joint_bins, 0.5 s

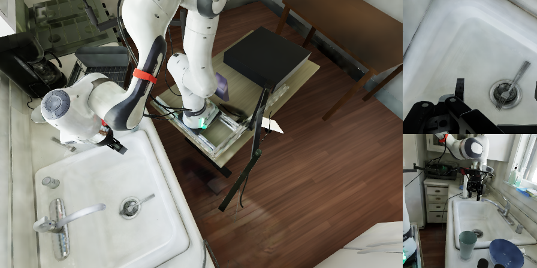R joints -1 -17 6 -138 -8 114 -2, 416 2 236, -11 -16 -98, -21 97 -13, 73. Camera 408 464 904, -34 -34 -87, -71 71 0

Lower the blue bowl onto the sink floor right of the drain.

114 135 107 120 118 155 101 198
